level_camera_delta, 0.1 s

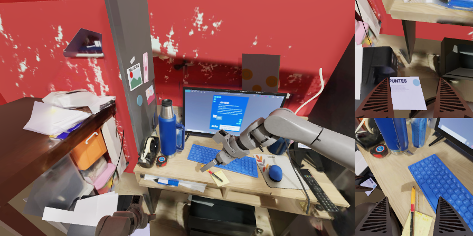R 164 589 497, -35 87 34, 74 4 67, 119. L -190 860 373, 1 88 47, 100 0 -3, 119. Base. Camera 656, 0 53 85, 100 1 0

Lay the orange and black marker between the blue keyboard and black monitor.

R500509485496501494500 L500500500500500500500 B500500500
